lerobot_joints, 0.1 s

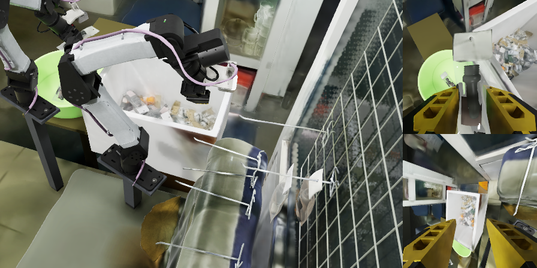R joints -56 61 83 -85 -24 19, 166 -349 640, 58 -12 -81, -77 -40 -49, 51. L joints 22 74 38 -26 19 28, 290 283 413, 53 -14 -83, -19 -98 4, 35. Camera -490 -666 1300, 59 28 -76, 54 -83 12
{"right_j1.pos": -55.6, "right_j2.pos": 60.6, "right_j3.pos": 83.4, "right_j4.pos": -85.2, "right_j5.pos": -24.2, "right_j6.pos": 18.7, "right_grip.pos": 54, "left_j1.pos": 22.2, "left_j2.pos": 74.4, "left_j3.pos": 38.2, "left_j4.pos": -25.7, "left_j5.pos": 19.2, "left_j6.pos": 27.6, "left_grip.pos": 37}

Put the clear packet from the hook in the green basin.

{"right_j1.pos": -67.2, "right_j2.pos": 59.6, "right_j3.pos": 87.1, "right_j4.pos": -84.7, "right_j5.pos": -28.0, "right_j6.pos": 4.7, "right_grip.pos": 53, "left_j1.pos": 26.9, "left_j2.pos": 79.6, "left_j3.pos": 38.8, "left_j4.pos": -21.1, "left_j5.pos": 14.3, "left_j6.pos": 26.1, "left_grip.pos": 31}
